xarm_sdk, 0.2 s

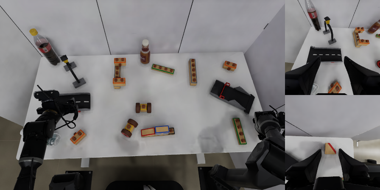R 194 -555 29, 0 -49 -87, -100 -3 2, 51. L 299 330 181, 73 6 -69, 8 -100 0, 68. Camera 2 13 852, 43 -1 -90, -2 -100 0
right.set_servo_cartesian([193.6, -555.3, 29.1, 179.0, -29.2, -87.8])
right.set_gripper_position(435)
left.set_servo_cartesian([299.5, 330.2, 181.5, -179.6, -46.7, 4.1])
left.set_gripper_position(575)

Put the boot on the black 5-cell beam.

right.set_servo_cartesian([192.2, -558.1, 20.5, 179.0, -29.0, -88.2])
right.set_gripper_position(444)
left.set_servo_cartesian([299.3, 330.2, 181.4, -179.6, -46.7, 4.1])
left.set_gripper_position(581)
